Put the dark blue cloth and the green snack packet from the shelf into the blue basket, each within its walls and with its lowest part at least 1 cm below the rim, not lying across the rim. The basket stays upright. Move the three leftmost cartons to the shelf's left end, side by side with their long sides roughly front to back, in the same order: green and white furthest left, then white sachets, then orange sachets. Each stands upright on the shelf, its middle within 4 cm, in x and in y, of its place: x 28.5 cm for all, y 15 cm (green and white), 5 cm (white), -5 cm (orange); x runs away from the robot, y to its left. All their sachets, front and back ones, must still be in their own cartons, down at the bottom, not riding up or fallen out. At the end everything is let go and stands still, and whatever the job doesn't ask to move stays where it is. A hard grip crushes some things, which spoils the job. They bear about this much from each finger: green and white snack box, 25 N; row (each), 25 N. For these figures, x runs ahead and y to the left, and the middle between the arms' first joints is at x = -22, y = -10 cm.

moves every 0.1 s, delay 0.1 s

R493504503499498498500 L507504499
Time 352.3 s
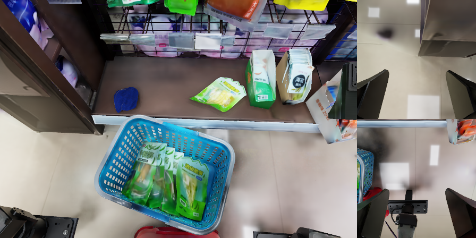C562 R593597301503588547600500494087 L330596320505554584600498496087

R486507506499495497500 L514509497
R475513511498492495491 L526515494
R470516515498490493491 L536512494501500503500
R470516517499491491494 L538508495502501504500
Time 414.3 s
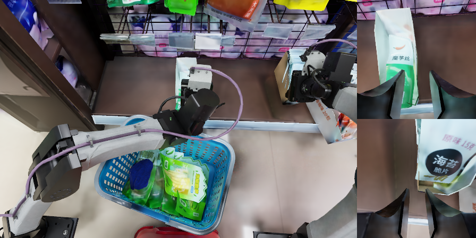C562 R600658355496572569600503503024 L514642351512525596599502487037

R501532513 L507516518
R502527512 L509512516500501498500
R502520511501502500500 L510507512
R502516510 L510506510
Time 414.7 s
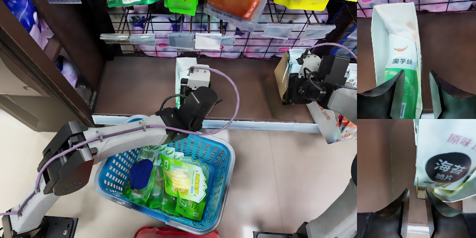C562 R600663357495573568600503503024 L514647357510526596599503489037

R501515509 L509507508
R501516508 L509508508
R501516507 L507509509
R500514505 L507507508
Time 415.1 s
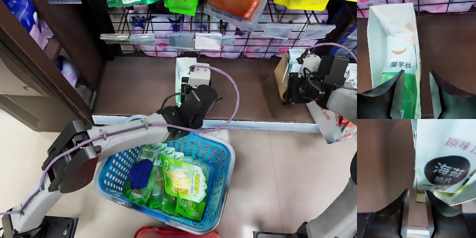C562 R601666358496572569600503503024 L514648358510526596599503489037

R500506504 L508506508
R499503501 L509505508501501498500
R498502500 L509504506
R498502500 L508504504
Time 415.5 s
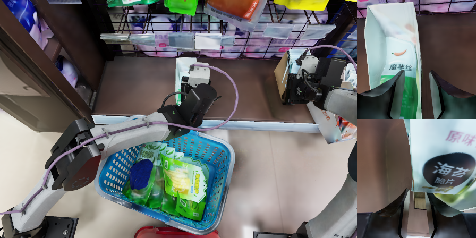C562 R601667359497572569600503501024 L515650360510526596599503489037

R498502500 L507503502
R498501499 L507502502
L506502503
L505502502
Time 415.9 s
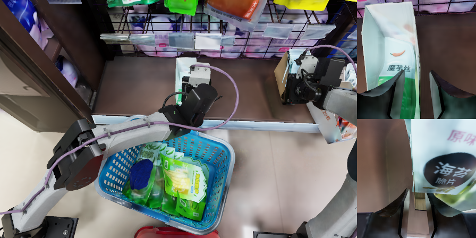C562 R601667359497572569600503501024 L515650361510525596599502489037

L504501501
L503500500
L502499500
hold
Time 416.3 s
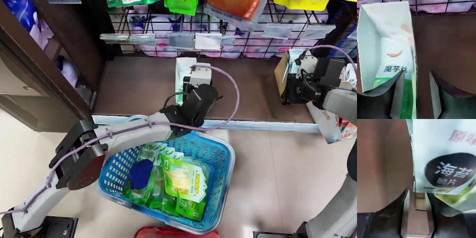C562 R601667359497572569600503502024 L516651361511525596599501488037

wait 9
R500501499499500500495 L500500500500500500495
R500501499499500500495 L500500500500500500495
R500501499499500500490 L500500500500500500490
R500501499499500500490 L500500500500500500490
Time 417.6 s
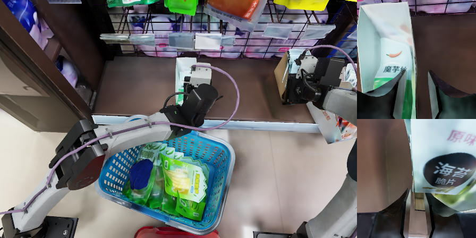C562 R601667359497572569600503501018 L516651361511525596599501488030

R500501499499500500491 L500500500500500500490
R500501499499500500494 L500500500500500500490
L500500500500500500490
R501501498 L500500500500500500491
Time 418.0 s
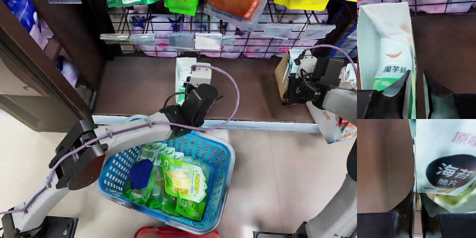C562 R600667359497572569600503502005 L516651361511525596599501488014

R502501498 L500500500500500500493
R501501499 L500500500500500500495
R501501499
hold
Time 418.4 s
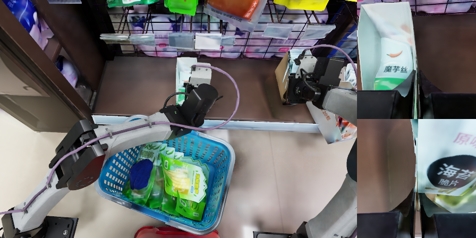C562 R600667359497572569600503502005 L516651361511525596599501488003

hold
hold
hold
R500501499500500500496 L500500500500500500496
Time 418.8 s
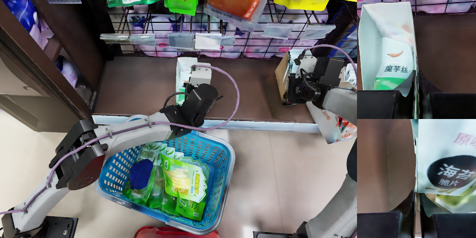C562 R600667359497572569600503502004 L516651361511525596599501488003

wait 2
L500500500500500500505
hold
R500500499500500500505 L499500500
L499499500
R497495499 L497494500
R496491499 L495490499
R494484498 L493483498
R492477497 L490476498
R491474498 L489474498
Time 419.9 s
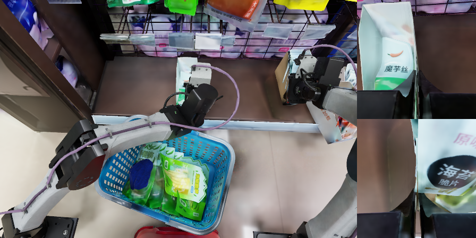C562 R600667359497573568600503501004 L516651361512525596599501488003

R491471499 L488472497
R492472503503500500500 L489472497
R494472506505500500500 L490472497
R496472509506500500500 L492473498
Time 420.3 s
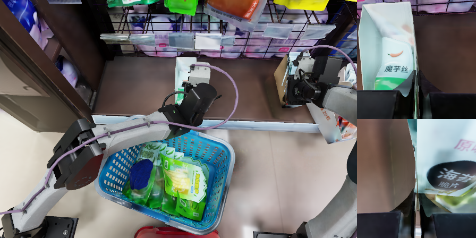C562 R599667356497577564600504501004 L515650361512526596599502488003

R496471510507500499500 L492474497
R496471510507499499500 L492475498
R496471510507499499500 L492475498
R498472511507499499500 L493475498
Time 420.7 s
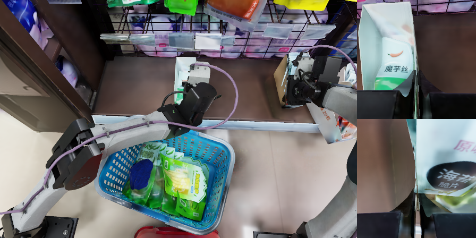C562 R598666355496577563600504501004 L514649361511527596599503487003

R500475513508500499500 L495479499
R502480513508500499500 L498488499
R502486510507500499500
R502490509506500499500 L499506500
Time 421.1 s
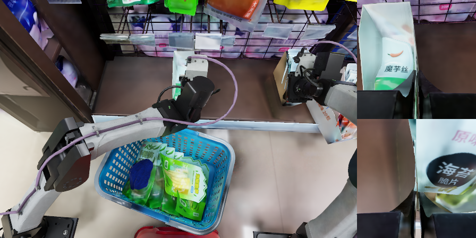C562 R597662356496576565600504501004 L513641361512524596599500488003

R503492509505500499500 L499507500
R503494509505500499500 L500506500
R502495507504500499500 L500505500
R502496506503500499500 L500505500
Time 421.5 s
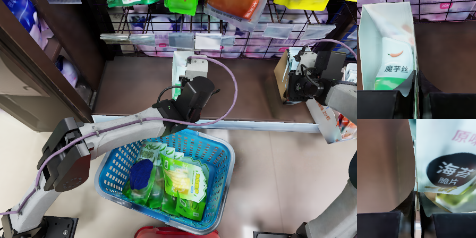C562 R598661357497574567600503501004 L513642360512525596599501488003

R502498503 L500505500
L500505500
L501504500
L500504500
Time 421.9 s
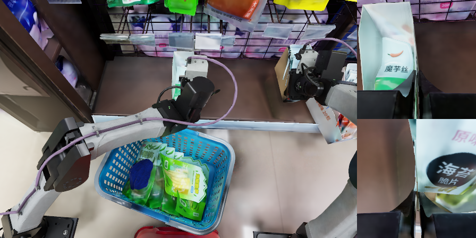C562 R598660358497573569600503501004 L513642360512525596599501488003

L501503500
L501503500
L501503500
L501503500
L500503500
L500503500
R493501498 L493503501
R485502497 L485504502
R472502494 L471502504
R460503491 L463489507502500497500
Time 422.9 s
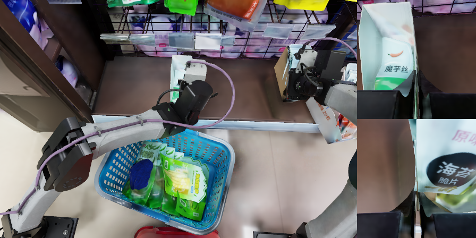C562 R595659359497572569600502502004 L509651360510529595599506488003

R458506488 L464472508504501494500
R459511484498502501500 L462473509504501494500
R462515482497504501500 L464473508504502493500
R462517481496505501500 L464474506504503494500
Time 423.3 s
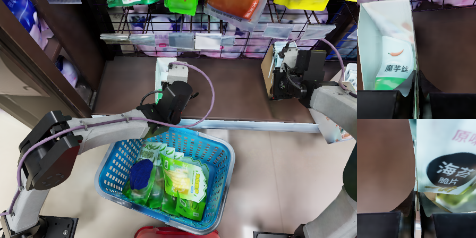C562 R581658358495571570600502505004 L494651362508530595599506490003

R474515484497504500500 L477474505504503494500
R474513484497504500500 L476474506505503494500
R473512482498505500500 L474475505505503494500
R467513479498505499500 L466475504505503494500
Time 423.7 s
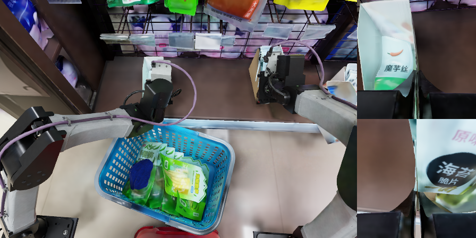C562 R570659355495571570600503504004 L483651363509530595599505489003

R474513482497504499500 L475475505505502495500
R473513482497504499500 L474475506505503495500
R474514481497505499500 L474475505505504495500
R470515478497506499500 L466476504505504495500
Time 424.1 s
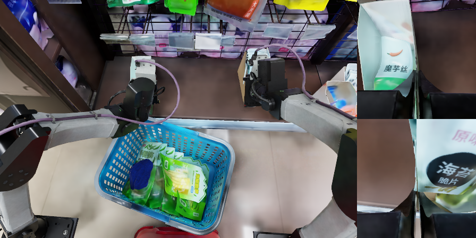C562 R559659353495571570600503504004 L472651364509530595599504489003

R464515478497505499500 L462475506505503495500
R462515479497505499500 L464475506505503495500
R465514482497505498500 L469475505505504495500
R467515486497506498500 L473475504506504495500
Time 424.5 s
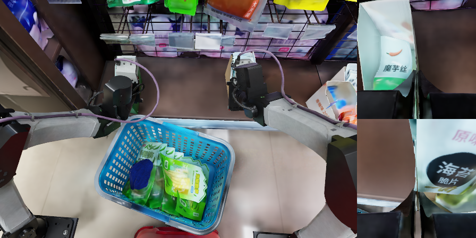C562 R543659348493571571600504505004 L457651365508531595599504491003

R467515490496507497500 L475475504506504495500
R467516494496507497500 L476475504507504495500
R467522495494506495500 L480477503507504496500
R470531492491506494500 L483479503507504496500
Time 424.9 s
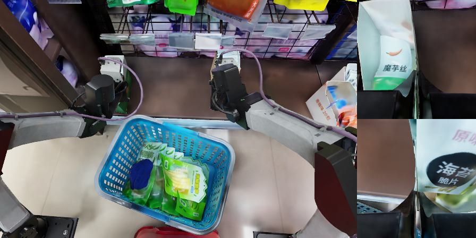C562 R528653349491566575600508505004 L446651366508531595600503491003

R474536490490506493500 L487481503506504496500
R475536489490506492500 L491485503506504496500
R477535489490506491500 L494488502505503497500
R481533490491506491500 L497490501505503497500
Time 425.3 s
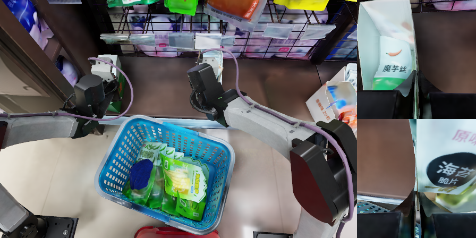C562 R514654350491567574600509504004 L442651367510529595599502489003

R487535490491506491500 L498491500504503497500
R495537489491506491500 L498492500504502498500
R500539489491506490500 L498493500503502498500
R503540489491505490500 L498494500503502498500
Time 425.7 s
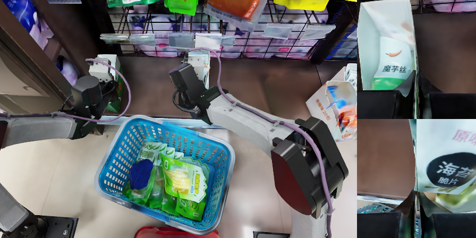C562 R505654351491567574599510503004 L441651367511528595599501489003

R504540489491505490500 L499494500503502498500
R505540489491504490500 L499494500502501499500
R506540489492504490500 L500494500
R507541488492504489500 L500494500
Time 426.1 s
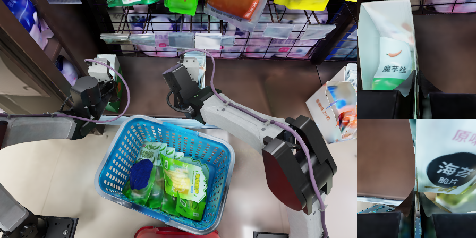C562 R502656351492567573599510502004 L441651367511527596599501489003

R508541488492504489500 L501494500
R509540489492503490500 L501494500
R511538489493503490500 L500494500
R513536489493503490500 L500494500
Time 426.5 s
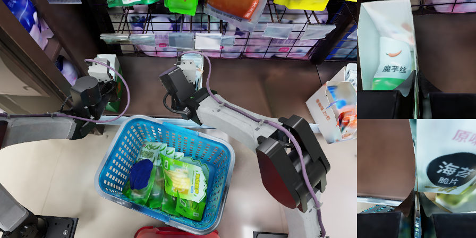C562 R501658351492568573600509502004 L441651367511527596599501488003

R513535490493504490500 L500494500
R513535489493503490500 L500495500
R513535489493503490500 L500495500
R513535489493503490500 L500495500
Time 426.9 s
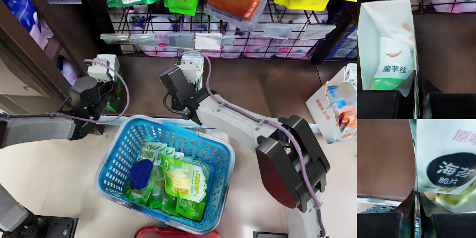C562 R501659351493568573600508501004 L441651367511527596599501488003

R512532489493503491500 L501495501
R510523491494502493500 L501495501
R507511494497501496500 L501495501
R504502498 L501496501
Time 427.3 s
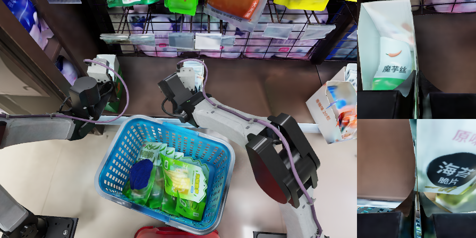C562 R504667349500572569600501499004 L440651367511527596599501488003

R502500499 L501497501
R502500499 L501498501
L501498501
L501499501
L501499501
L501499501
L501499501
L501499501
L501498501
L501499501
hold
L501499501
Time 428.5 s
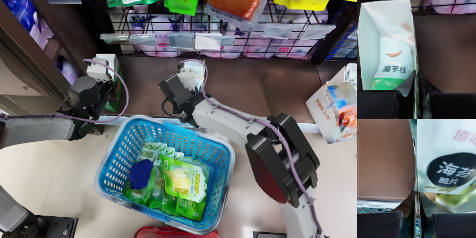C562 R504667349500572569600501499004 L440650367511527596599501488003

L501499501
L501499501
hold
R500500499499500500521 L501499501501500499522
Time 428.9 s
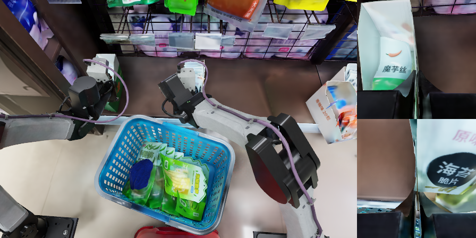C562 R504667349500572569600501499004 L440650367512526596599501488003

R500500499499500500521 L501499501501500499522
R500500498499500500515 L501500500500500500515
L500503499
L500503499
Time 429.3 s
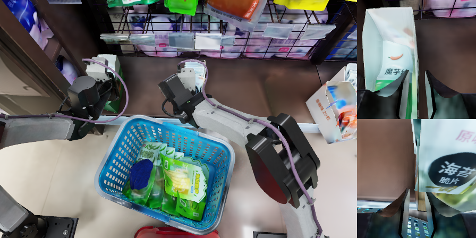C562 R504667349500572569600501499024 L441649367512525596599500488024

L500503499
R500499498 L500502499
R500497498
R500488497 L500494499
R499479496 L500486499
R498463489 L499474491
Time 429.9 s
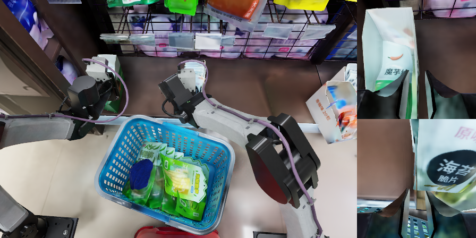C562 R505666347501573568600499499024 L441648367512525596599500488024

R495449485 L499464482
R494438477502500502500 L500463468
R494433471503500503500 L501470456497500501500
R507443473502500502500 L512490453494499503509
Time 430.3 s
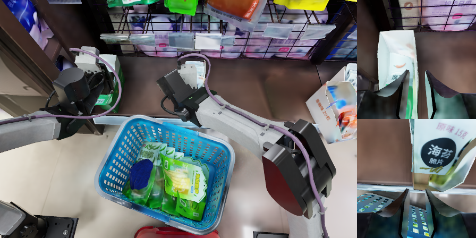C562 R505652341500573568600499500024 L442629362514518597599498486024

R520455478 L518510455491498504509
R525473485500501500500 L516523467490496505506
R534489488498500498500 L517528473490495506512
R541497494498499498500 L520524479493494505511
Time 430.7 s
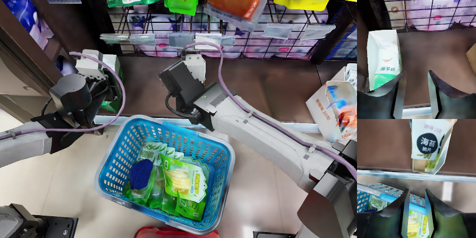C562 R509637335498570571600503500024 L451627352517521596599498484037

R546496497498497498500 L527520481494494504507
R529494500500496500500 L520518488495494503500
R522490500501494502500 L520519490495494504512
R522493498502493503500 L522522489495493504512
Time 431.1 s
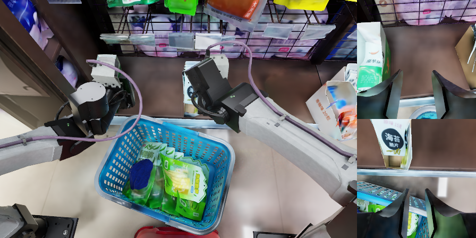C562 R525636333502572570600499498024 L460627347516521596599497484048

R530495496502493503500 L533521486495494505507
R521493501503494504500 L523521489495495505500
R519491502504493504500 L520522489495494505511
R519494501504492504500 L520522489496494505511
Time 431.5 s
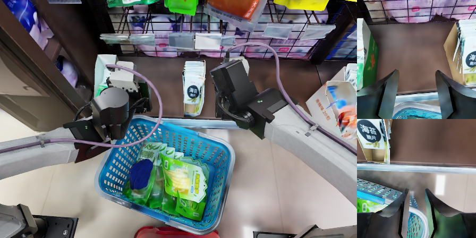C562 R536635330501572569600499500024 L471627343516522596599497485059

R527498496503492504500 L530522487496494505507
R520495501504494504500 L523523487496496506500
R517493501505493504500 L522523487496495506512
R519494500505492504500 L521523488496494506512
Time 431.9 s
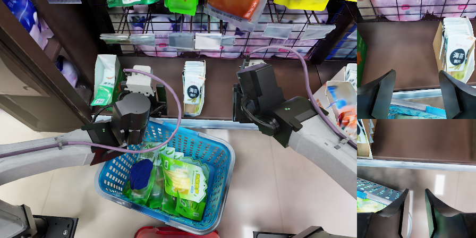C562 R547635326500573569600500501024 L482628340515522596599496485071

R527498496505491504500 L530523486496494506507
R520496501505493503500 L522524486496495507500
R517494502506491503500 L518527489496495508508
R519494502506491503500 L516528493496494508508
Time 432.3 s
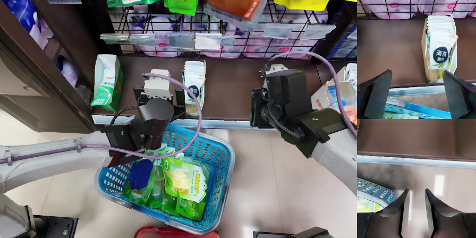C562 R558635323498572569600501502024 L493628337515523596599495486080

R528497497505491503500 L523528494496494508505
R520494501505492503500 L516529492496496508500
R517494501505490503500 L512532495496496509500
R519496500505489503500 L509534500497496509500
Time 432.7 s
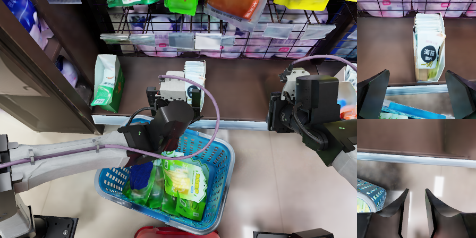C562 R569635319496571570600502503024 L501630336514523596599494487085

R528499496505490503500 L515534504497496508500
R519496500505491502500 L509534501497496509500
R517495500505489502500 L508533500497497509500
R520496498505489502500 L508533501497497508500
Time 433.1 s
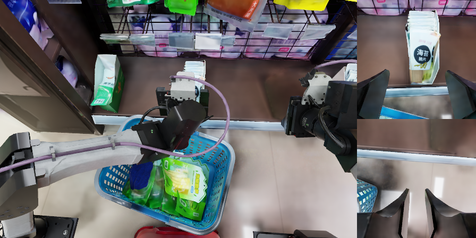C562 R579636317494571571600503505024 L506633338513524596599495488085

R530498494504489503500 L512534504498497508500
R519499496504490502500 L507533502497497508500
R516500495503488502500 L502533499497497509500
R518501493502487503500 L500530498497497509500
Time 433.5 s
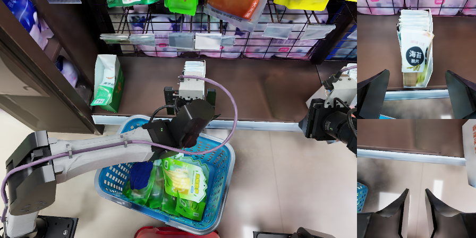C562 R590635314493569572600503506024 L511636340512524596599495489085

R528501490502489503500 L501528499498497508500
R518501494502490503500 L500528498498497508500
R515500497502488503500 L496529497497497509500
R520500498503487503500 L495527496497497508500
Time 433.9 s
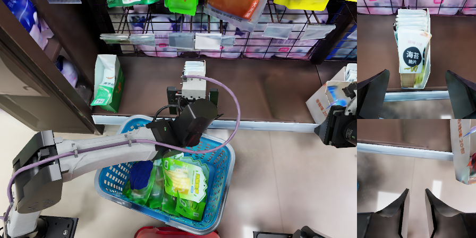C562 R601636310491568573600504508024 L512636341512524596599494489085

R531499496503489503500 L495526496497497508500
R522495500504490502500 L495526496498497508500
R520495505505488502500 L495526496498497508500
R524499507505488503500 L495524495498498507500
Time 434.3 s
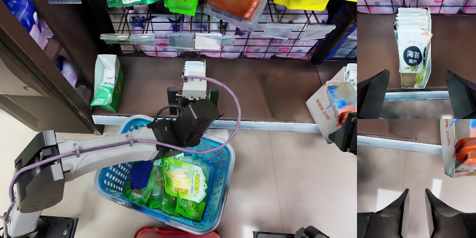C562 R611638306489569572599505510024 L512639341510525596599497490085

R533502507505489503500 L496516496498498505500
R535508509506490503500 L497506498
R529509513506489503500 L498502500
R525509516507489503500
